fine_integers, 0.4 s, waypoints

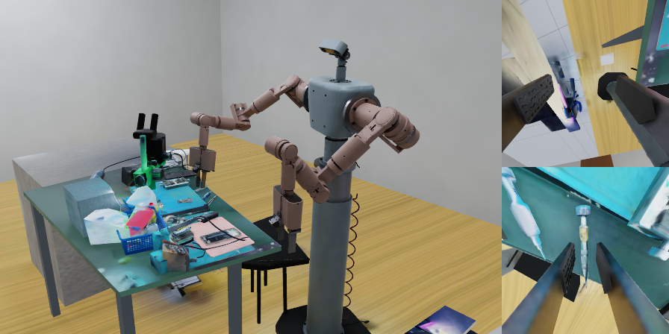R 524 -397 30, 13 10 -99, 58 -82 0, 27. L 422 417 119, 0 -1 -100, 0 -100 1, 82. Camera 982 1617 873, -32 -88 -34, -94 34 0
52365,-39681,2969,-29349,-9348,-2423,2695,42225,41729,11862,31315,74,17,8200

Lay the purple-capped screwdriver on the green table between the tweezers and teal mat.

52387,-39512,1664,-29339,-9354,-2404,0,42214,41729,11850,31320,80,28,8200
